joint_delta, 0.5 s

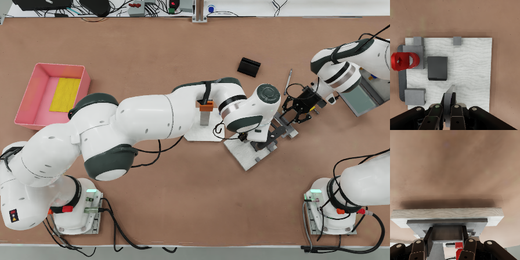R joints 0 18 1 -140 42 118 20, 329 -384 47, -45 57 -69, -79 -61 2, 44. L joints -72 48 -1 -73 -2 123 73, 230 -199 102, -3 -6 -100, -59 81 -3, 9. Camera -96 30 1036, 36 0 -93, 0 -100 0

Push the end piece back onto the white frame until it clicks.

R515498522474549541493459 L499500501495500502498491
